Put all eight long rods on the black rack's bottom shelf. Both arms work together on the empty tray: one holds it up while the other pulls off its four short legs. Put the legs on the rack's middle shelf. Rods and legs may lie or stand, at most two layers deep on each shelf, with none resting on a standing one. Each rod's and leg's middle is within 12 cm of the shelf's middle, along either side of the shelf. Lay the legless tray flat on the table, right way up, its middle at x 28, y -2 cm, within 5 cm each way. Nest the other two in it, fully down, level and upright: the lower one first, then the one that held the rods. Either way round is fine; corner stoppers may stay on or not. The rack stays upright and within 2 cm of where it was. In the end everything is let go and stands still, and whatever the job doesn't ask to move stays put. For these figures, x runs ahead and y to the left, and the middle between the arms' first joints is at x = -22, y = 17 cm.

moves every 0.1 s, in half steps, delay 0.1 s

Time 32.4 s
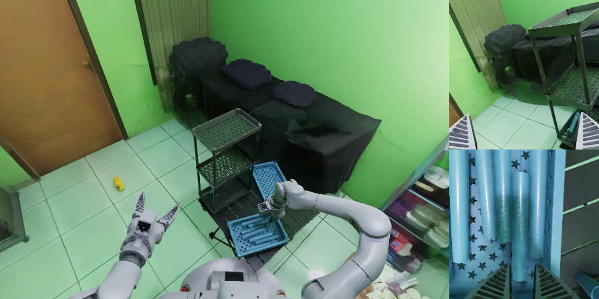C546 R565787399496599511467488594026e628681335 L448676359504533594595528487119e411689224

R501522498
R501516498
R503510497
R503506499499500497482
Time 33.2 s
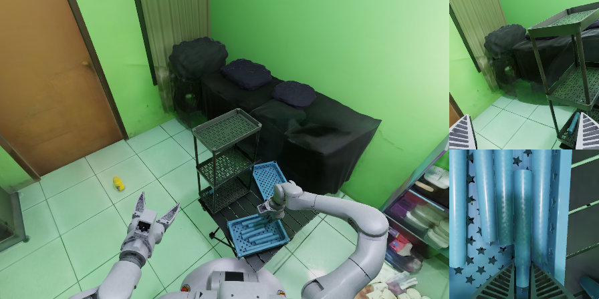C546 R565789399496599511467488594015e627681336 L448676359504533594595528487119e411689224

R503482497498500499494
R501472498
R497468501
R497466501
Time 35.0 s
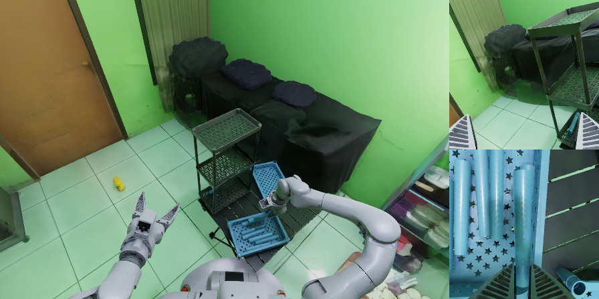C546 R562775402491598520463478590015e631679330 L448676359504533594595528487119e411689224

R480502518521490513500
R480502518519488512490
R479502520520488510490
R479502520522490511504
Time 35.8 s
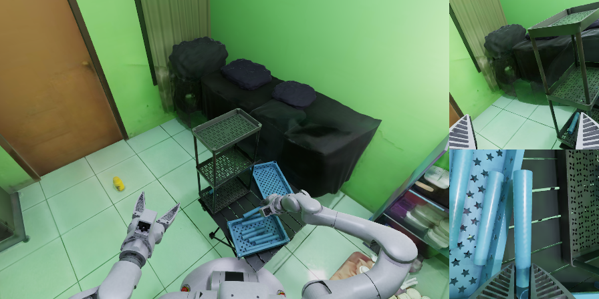C546 R554774412471585545456447572015e641691318 L448676359504533594595528487119e411689224

R478510513515492510504
R478510513513492510500
R477512515512492509500
R478512513512492509490e502508494
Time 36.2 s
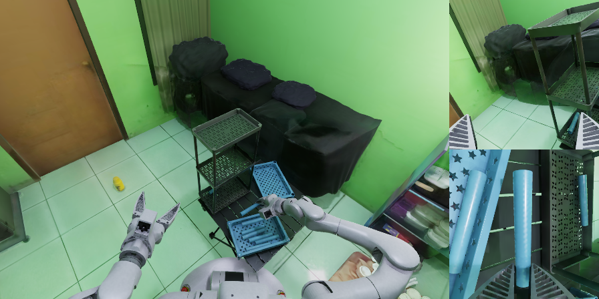C546 R550774415463578551456437564015e643696314 L448676359504533594595528487119e411689224

R482514514509494506490
R479504520509496504504
R479506520507496503500
R480512518
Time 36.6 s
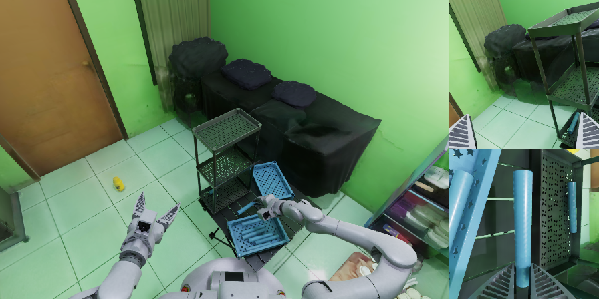C546 R545776419458572555457430557015e642696315 L448676359504533594595528487119e411689224

R479512520502498501490
R480514518
R482514519502500501504
R481514521
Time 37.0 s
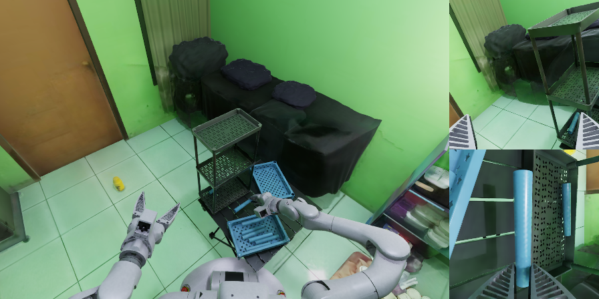C546 R542776423456570556457429556015e640695320 L448676359504533594595528487119e411689224

R482516519
R481514521500500500490
R482514519
R483514517502502501504
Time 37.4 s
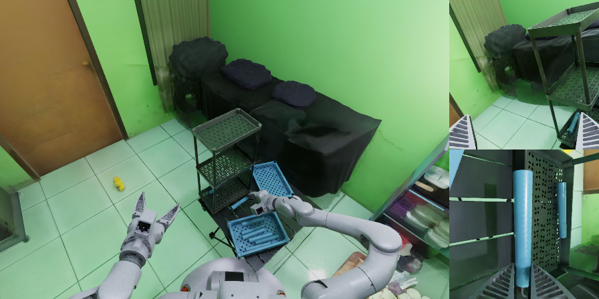C546 R537777428456570557457428555015e637694326 L448676359504533594595528487119e411689224

R482514519
R481516521
R481514521500500500490
R482514519e487516523
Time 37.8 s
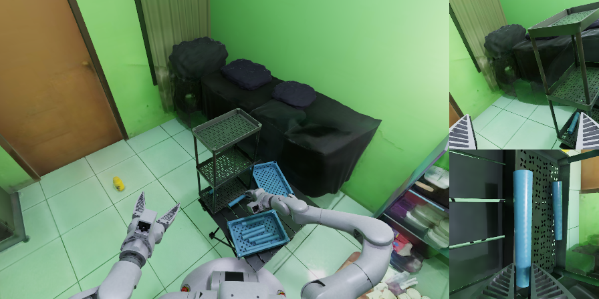C546 R534778432456569558458427554015e634695330 L448676359504533594595528487119e411689224

R482514519500500500504e487518521
R484522518
R484518518500500500500
R482514519501500503490
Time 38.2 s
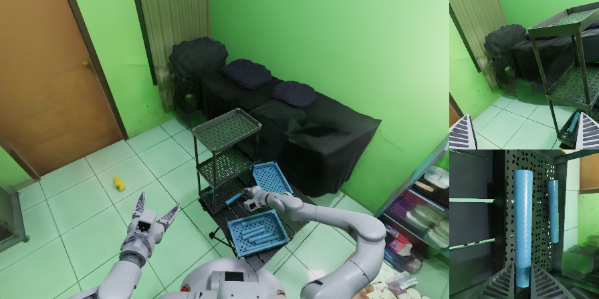C546 R530780436455568558458427553015e631697335 L448676359504533594595528487119e411689224

R480514518
R476514516500500500504
R476514516
R477514519
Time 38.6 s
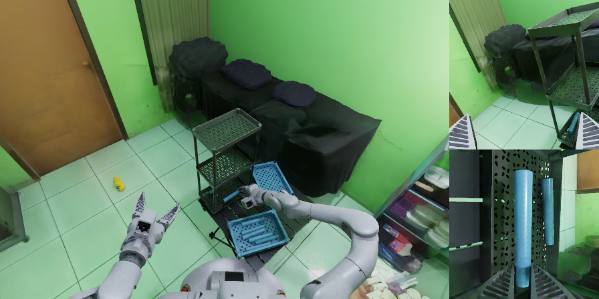C546 R525781441455567559459426553015e628698339 L448676359504533594595528487119e411689224

R479514520502500501490
R479514520e484522518
R483514517499500502504
R483518515
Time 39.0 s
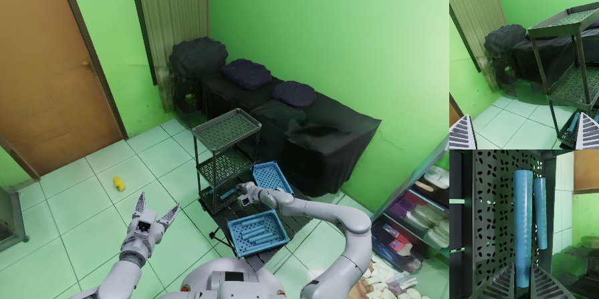C546 R522781445454566560460425552015e624700343 L448676359504533594595528487119e411689224

R479518515500500500500
R474516516500500500490
R476514516
R477512519502500501504
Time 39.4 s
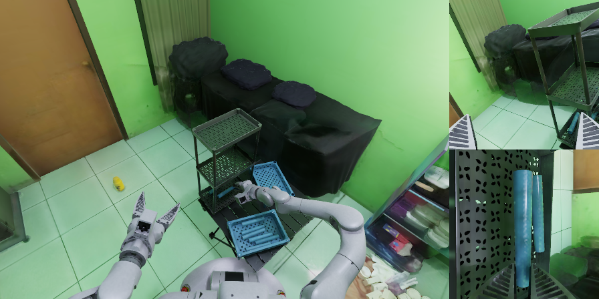C546 R518783449454566560460425552015e621702346 L448676359504533594595528487119e411689224

R478514517
R478514517
R476512516499500502490
R478516513e483524510
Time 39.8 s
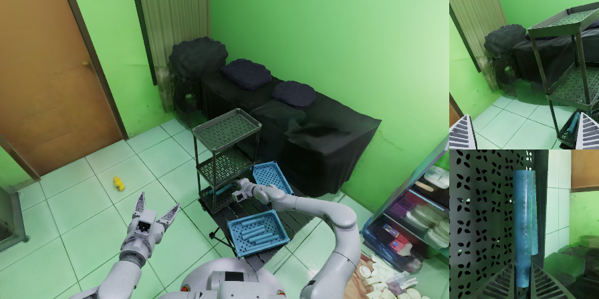C546 R514784454454565561460424551015e617704349 L448676359504533594595528487119e411689224

R481518510499498502504e486526509
R488522504
R488520504
R488518504500500500490
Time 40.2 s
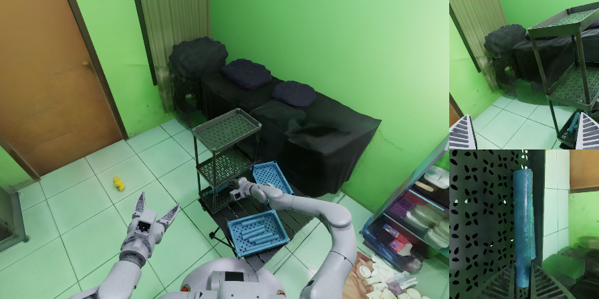C546 R512786456453564560461424551015e614707351 L448676359504533594595528487119e411689224

R490520505
R491518505500500500504
R492516503
R491514501
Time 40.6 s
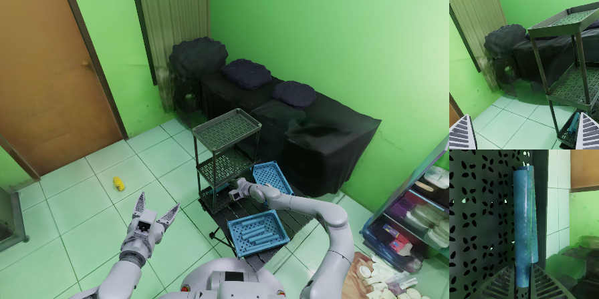C546 R511788457454565561461424552015e612708351 L448676359504533594595528487119e411689224

R491510501502498501490
R494506500502498501514
R495506496500498500514
R497506497500500500511
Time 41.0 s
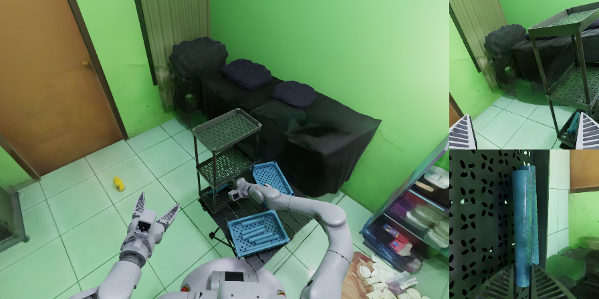C546 R510789458453564561461423551026e612709352 L448676359504533594595528487119e411689224

R499506497
R500494496
R502482494
R506472496
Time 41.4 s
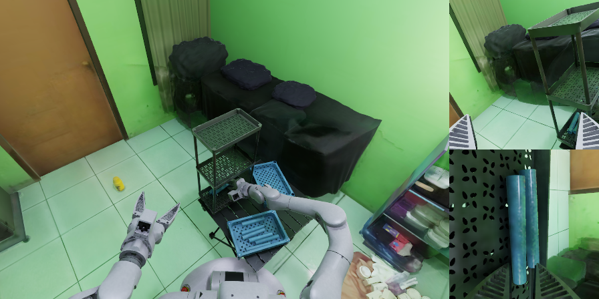C546 R510788457453564560461423551026e612709352 L448676359504533594595528487119e411689224

R504480500
R504490501
hold
hold
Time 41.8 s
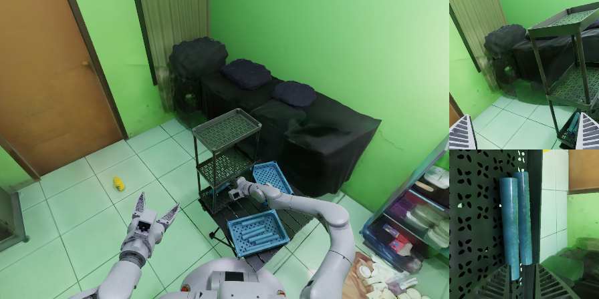C546 R510786457453564561461423551026e613707351 L448676359504533594595528487119e411689224

hold
hold
hold
hold
R507498492499500497500
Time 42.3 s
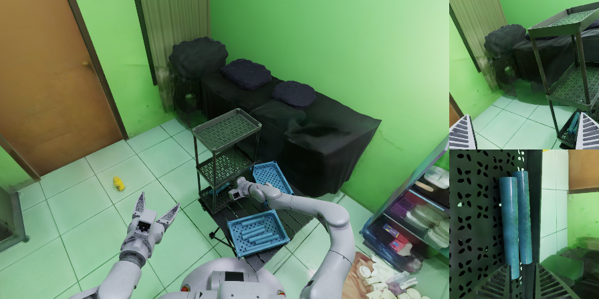C546 R510785457453564561461423551026e613707351 L448676359504533594595528487119e411689224

R514494482
R520492478
R521496478496500499500
R521496480
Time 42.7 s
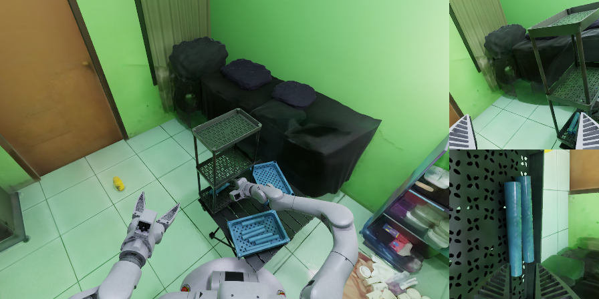C546 R512784453453565560460424551026e616705349 L448676359504533594595528487119e411689224

R520496478497500497500
R521498474
R522494476e522500483
R524494477499500497500
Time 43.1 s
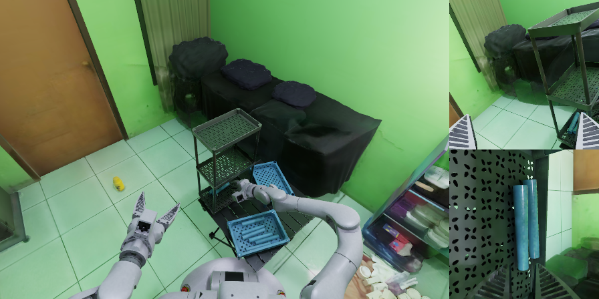C546 R517782448454567559459426553026e620703347 L448676359504533594595528487119e411689224

R521494480497500497500
R521492480
R521494480
R521496480499500497500
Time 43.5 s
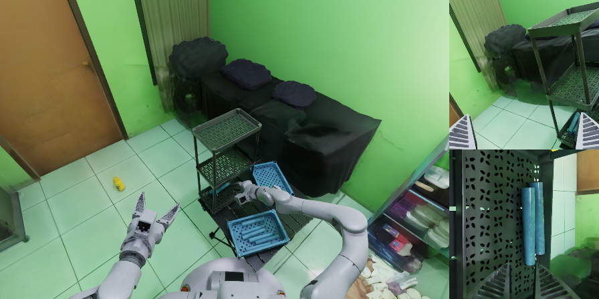C546 R520780444455568558459427554026e624702343 L448676359504533594595528487119e411689224

R521496480497500497500
R523494479
R523496479497502497500e518504481
R523496479e518506481
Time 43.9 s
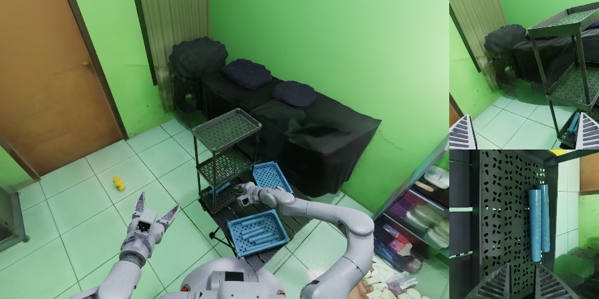C546 R524778439456570557457429555026e627700340 L448676359504533594595528487119e411689224

R520496478496500499500
R520500476
R517496479499500497500
R518498477497500497500
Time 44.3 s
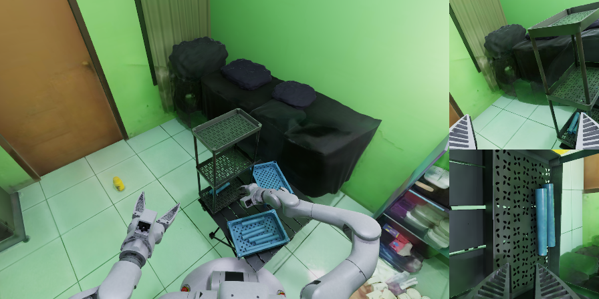C546 R527777435457571555457430557026e630700337 L448676359504533594595528487119e411689224

R521498478495502496500
R523498479493502495500
R523500479491502494500
R525502480491504494500
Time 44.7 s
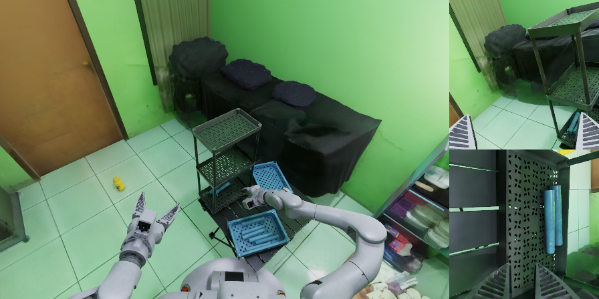C546 R531776431460575553456434560026e632698335 L448676359504533594595528487119e411689224

R523502479491504494500
R523502479490504494500
R523504479490504494500e503502499
R524502482490506494500e501504498
